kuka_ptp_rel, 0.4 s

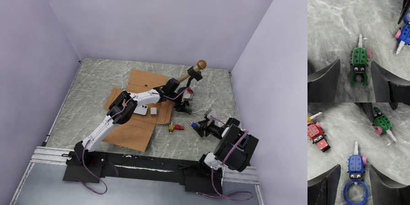R joints -32 82 21 -11 -66 -68, 244 -288 35, 60 71 -38, 76 -65 -2, 47. L joints -48 151 120 -8 47 28, 358 -236 35, -15 -90 -40, -99 17 0, 49. Camera -173 -46 924, 53 2 -85, 8 -100 2

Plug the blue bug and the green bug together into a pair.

R: PTP_REL {A1 1.08, A2 2.63, A3 -1.07, A4 5.43, A5 0.12, A6 2.00}
R: GRIP(47.2)
L: PTP_REL {A1 -0.21, A2 1.16, A3 0.71, A4 0.67, A5 0.03, A6 -0.20}
L: GRIP(49.3)
